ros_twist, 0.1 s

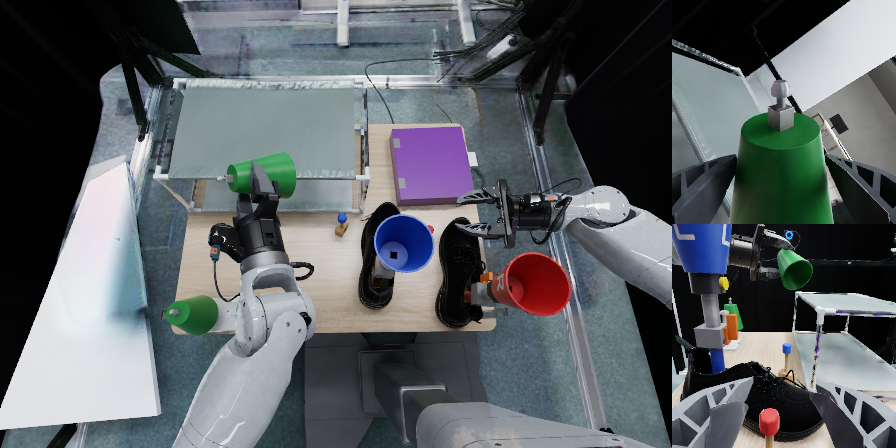R 395 -68 171, 5 99 -13, 100 -5 0, 49. L 420 354 298, 96 26 -11, 24 -51 83, 62. Camera 165 202 792, 32 0 -95, -1 -100 0

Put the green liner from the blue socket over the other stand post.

right_twist: {linear: {x: -0.032, y: -0.003, z: -0.146}, angular: {x: -0.50, y: -0.06, z: 0.24}}
right_gripper: {position: 0.050}
left_twist: {linear: {x: -0.102, y: 0.090, z: -0.054}, angular: {x: 0.42, y: 0.16, z: 0.28}}
left_gripper: {position: 0.056}
